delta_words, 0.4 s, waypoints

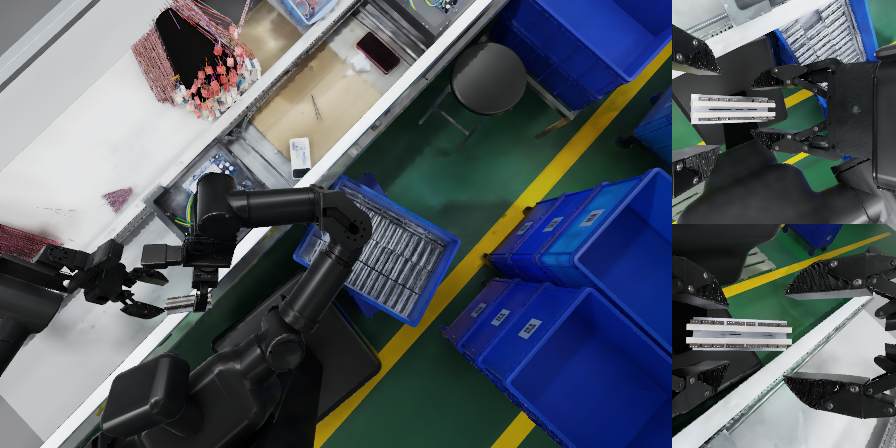R -353 882 -112, -39 72 -57, -22 52 82, 28. L -422 844 -105, 58 74 -34, 20 -53 -83, 41. Camera 1828, 0 100 9, 100 0 0

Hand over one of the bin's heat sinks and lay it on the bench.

R right 0 tipaway 0 close 28 L right 13 down 31 near 15 tipaway 0 open 1
